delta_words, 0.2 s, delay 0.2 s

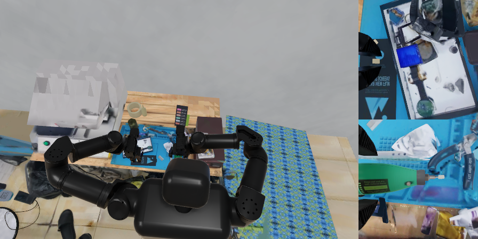R 21 1156 445, -7 100 5, 100 7 -1, 66. L -231 1169 422, -1 100 -1, 100 1 -2, 16. Camera 1190, 2 85 52, 100 -3 0

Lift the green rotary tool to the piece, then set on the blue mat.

R right 1 up 12 away 1 tipaway 0 open 1 L up 12 away 1 tipaway 0 open 1
